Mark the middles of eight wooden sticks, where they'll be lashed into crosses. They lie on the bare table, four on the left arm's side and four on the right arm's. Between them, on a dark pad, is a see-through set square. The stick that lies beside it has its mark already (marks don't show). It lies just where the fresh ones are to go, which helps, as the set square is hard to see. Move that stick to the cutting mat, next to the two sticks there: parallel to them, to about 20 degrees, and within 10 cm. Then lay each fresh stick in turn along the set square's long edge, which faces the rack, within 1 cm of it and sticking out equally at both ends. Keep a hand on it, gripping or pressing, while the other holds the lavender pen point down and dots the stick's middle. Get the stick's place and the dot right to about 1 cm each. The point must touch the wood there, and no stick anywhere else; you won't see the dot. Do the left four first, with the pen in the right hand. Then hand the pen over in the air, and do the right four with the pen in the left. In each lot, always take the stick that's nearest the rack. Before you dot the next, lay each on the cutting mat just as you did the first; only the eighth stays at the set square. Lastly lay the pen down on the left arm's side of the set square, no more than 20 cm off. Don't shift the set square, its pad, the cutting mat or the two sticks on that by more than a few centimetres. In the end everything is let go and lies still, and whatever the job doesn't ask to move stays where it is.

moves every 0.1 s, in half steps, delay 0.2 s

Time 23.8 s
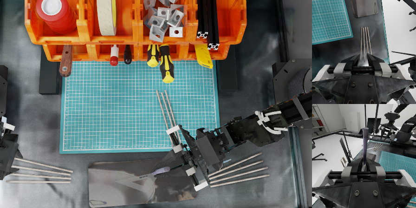C579 R508669241412517456455500589007 L424681246538590481482487403024

L473534517518502505500
L479534519516500503500
L481532517514502503500
L485528517514502503500
L491528518512500503500
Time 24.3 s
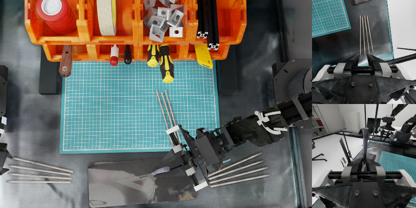C579 R508669241412517456455500589007 L417685245536593487479495402024

L493530518510498502500
L495532518510498502500
L495526518510498502500
L497520518510500502500
L497516518508498502500
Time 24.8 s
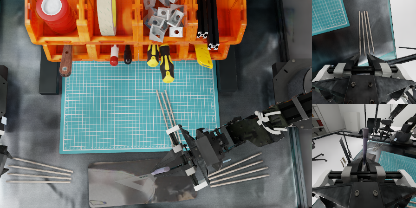C579 R508669241412517456455500589007 L416688245535593489478496402024

L497514518508498502500
L497514518510498500500
L497514518510498500500
L497510514506498502500
L498506510
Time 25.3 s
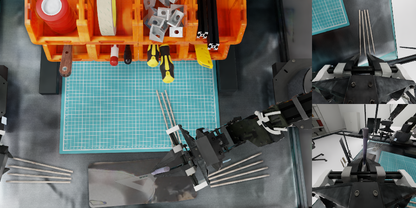C579 R508669241412517456455500589007 L416689246535593489478497402024

L500504506
L502502504
hold
hold
hold
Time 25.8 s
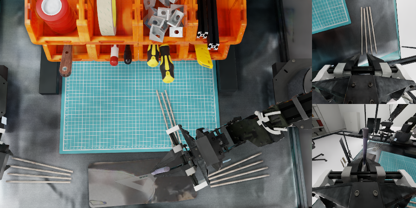C579 R508669241412517456455500589007 L415690247534594492479499402024

hold
L502504502500502500489
L504508506500502498489
L506514508500504498494
L506516508
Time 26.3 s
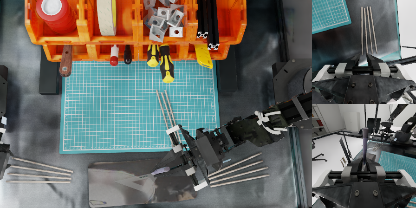C579 R508669241412517456455500589007 L415691248534594492479499402020

L504514506
L502514502
L500512500
L500512500
L500510502
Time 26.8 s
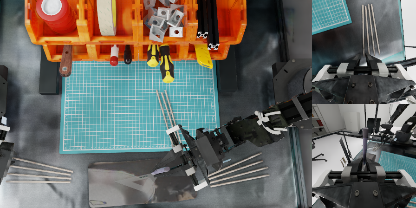C579 R508669241412517456455500589007 L416694249535593492477500403014

L500508500
L500506500
L500504502
L500504500
L500506502
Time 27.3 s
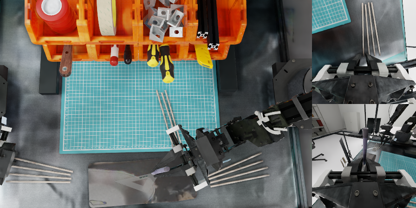C579 R508669241412517456455500589007 L416696249535593491477500403014

L498506502
L498508502
L498508502
L496508504
L500500500500500500500
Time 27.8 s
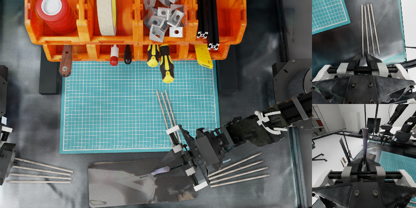C579 R508669241412517456455500589007 L417696248536593490477499403014

L500500500
hold
hold
hold
L498500502500498500487
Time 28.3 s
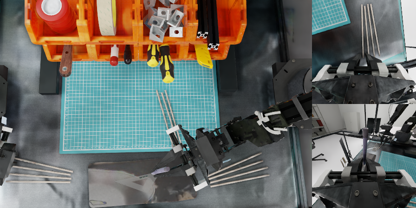C579 R508669241412517456455500589007 L417696248536593490476499403014

L498500502500498500487
hold
L500498500
L500484500
L500470500
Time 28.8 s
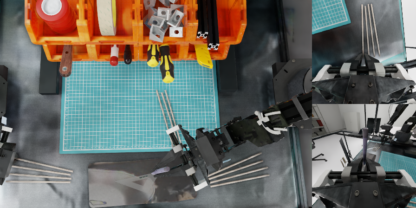C579 R508669241412517456455500589007 L417696248536593491477499403004

L516462495500496500498
L533456486498494502498
L561466479498486502498
L577478478496482502498
L583488476496482502498
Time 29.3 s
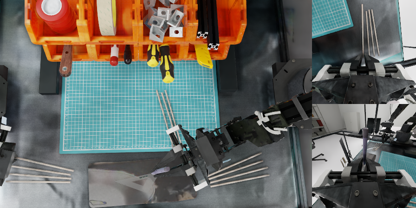C579 R508669241412517456455500589007 L420690249534594493478500402004

L587490474496482500498
L589490472498482500498
L591490472498484500498
L567490479498488500498
L567488481496488500498
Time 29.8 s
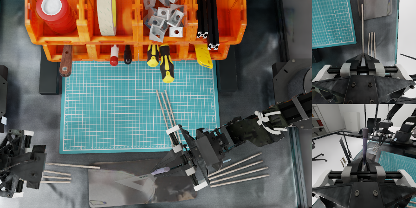C579 R508669241412517456455500589007 L435689246533594497491500400004

L575488478498486500498
L589488476498484500498
L569488481498490498498
R496502500 L569488481498488498498
R492502500500502500494 L577486480498486500498
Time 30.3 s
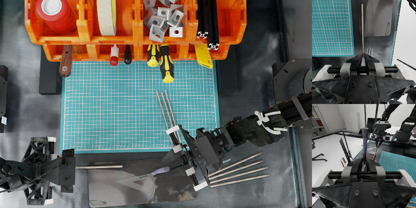C579 R508669241412517456455500589007 L451689242531595501503500400004

R492502500 L591484478498484500498
R492500500 L571484483496488498498
R486504499 L571484483498488498498
R478506497500502500494 L579484478498488498498
R474506501 L585482478498486498498
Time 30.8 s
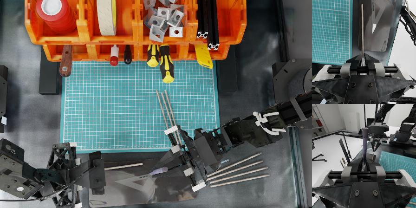C579 R506669241411516456456500590007 L465689240528596505513501401004

R480504503 L563482485496490496498
R478504505500504500494 L553490486496492496498
R474506501 L551496486496494496498
R478504503 L543494488498496496498
R486502505 L530496493498496496498
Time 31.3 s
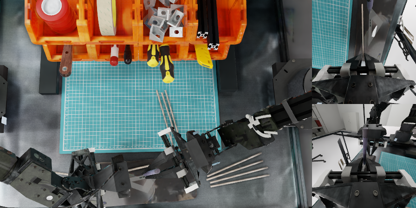C579 R502671240411516457457500590007 L476691237526596507521502402004

R490504506 L518502495
R492510504 L516498495496500494498
R496516504 L516490497496500494498
R496516504 L514486497496500494498
R496514504 L512484499
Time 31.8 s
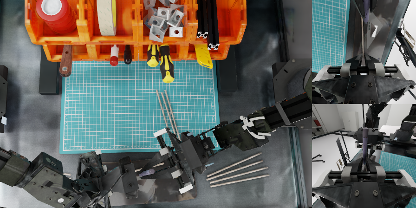C579 R500673240411517458457500590007 L479694236525596508523502403004

R496504504 L512484501
R496506504 L510484500
R496510504 L508486500
R496508504 L508486496
R496502504 L506486496
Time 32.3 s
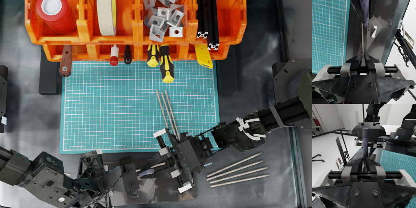C579 R500676240411517458457500590007 L480694236526596507523501403004

R496498504 L506488498
R496496504 L504492498
R498496504 L502496498
R498496504
R498496502
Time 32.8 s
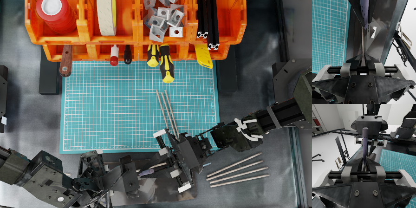C579 R500677240411517458457500590007 L480693236527596507523500403004

R498496502
R498496502
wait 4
R500502498 L502498498500502500498
R498504498 L504498496500504500498
R496504496 L504496494500506500498
R496506496 L502498494500506502498
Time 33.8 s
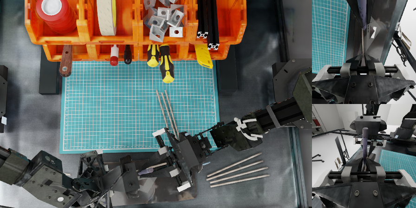C579 R499677240411517458458500591007 L480692236528596507523500403004

R498508496 L502500496
R500508498
R502510498
R502508498 L498504500
R502508498 L498504500
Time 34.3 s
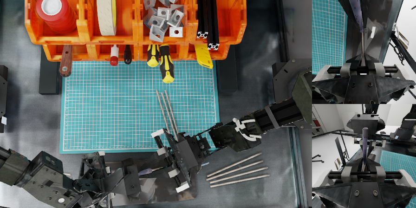C579 R499677240411516458458500591007 L481691235528596505521499402004

R500504500
L498504502
hold
hold
R500506500 L500508502
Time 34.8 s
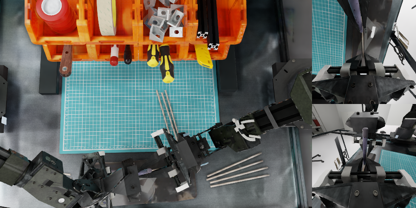C579 R499678240411517458458500591007 L481691235528596505520500402004

R500512500 L498514504502502500498
R500512500 L498514506
R500510500 L498516506
R500510500 L496518506
R500508500 L494520504
R500508498 L494520506
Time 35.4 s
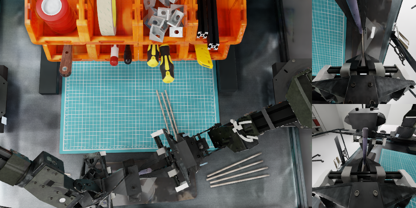C579 R499680240411517458458500591007 L482692235529596505519500402004

R500504498 L492516506
L492514506
L492512506
L492512506
L492510506
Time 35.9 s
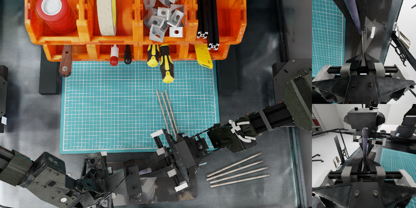C579 R498681240411517458458500591007 L482693235529596505518500402004

L492510506
L494508504
L496506502
hold
hold
hold
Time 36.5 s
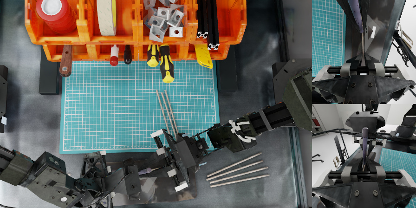C579 R498681240411517459458500591007 L481695235528596506519500402004

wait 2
R504506502498500498494
R506510502496502498494
R506510502
R504510500
R506512500
R506512498
R504510498
R504508498
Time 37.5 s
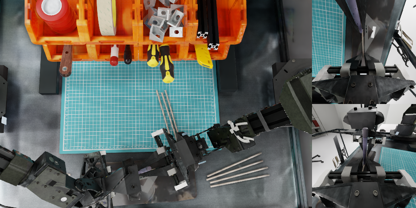C579 R499683241410516459459502591007 L481695235528596506519500402004

R504504496
R504502496
R504500496
R504502496
hold
hold
R504502498
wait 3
R502478500
R502452500
R518434497500496500494 L500496502
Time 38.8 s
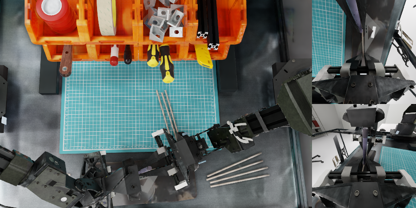C579 R499684241410517459459502591007 L481695235528596506519500402004

R534422498498494502494 L500492500
R556444497500490504494 L500480500
R572466495500488504494 L500468500
R580480492500488504494 L502456500498498500498
R554484497500492502494 L508456494
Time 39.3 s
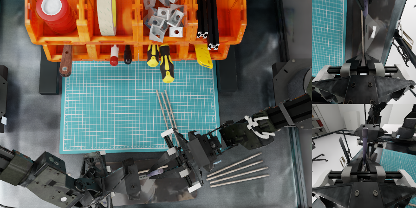C579 R507674239413518455454502589007 L481695236527596507519501402004

R554484495500492504494 L518460497496492494498
R564486499500492502494 L526464499496486492498
R576486496500488504494 L528466501496482492498
R560488495500490504494 L526468501494486494498
R560488497502490504494 L530472505496482494498
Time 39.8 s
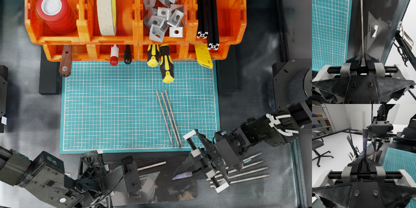C579 R522673237417517448447502585007 L480692237525596509525503403004

R568488497502490502494 L534476508496476494498
R578490496502490502494 L535480512496472494498
R554492499502494502494 L530484507498480496498
R542494500502494502494 L533484512498474496498
R536494504502496502494 L539484516498464496498
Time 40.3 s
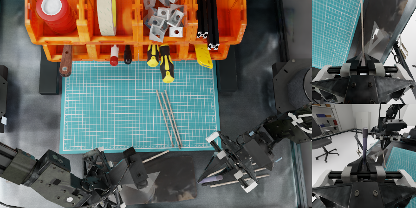C579 R537671235421517440440501580007 L484690239524596512540502408004

R526496503 L547484520498458496498
R512498503 L549484522500456496498
R502500506 L549484524500454496498
R498498506 L547482522500454494498
R500500506 L547482522498456494498
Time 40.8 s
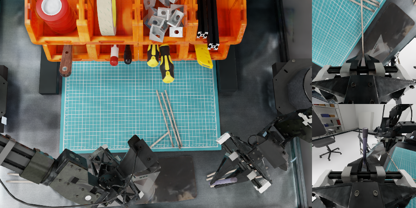C579 R544670234423517438437501578007 L490690243520596518562502421004

R500500506 L547482522498456496498
R500500506 L547482524498454496498
L547482524498454496498
L547480522498454496498
L545482522500454496498
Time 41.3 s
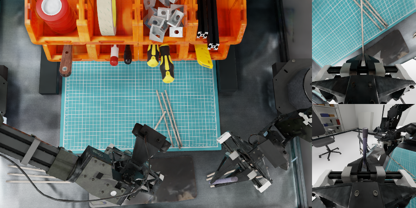C579 R544670235423517438437500578007 L498690249512596526587502451004

L545480522500454496498
L545480522498454496498
L545480524498454496498
L545478524498454494498
L545476524498454494498
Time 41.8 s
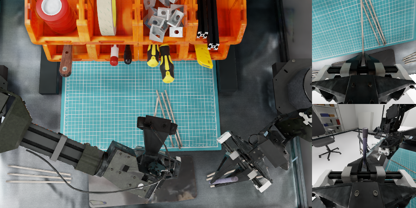C579 R544670235423517438437500578007 L506690254502596529599503484004

L543476522498454496498
L541480522498458496498
L539482520498462496498
L531496515498474494498
L522510509498484494498
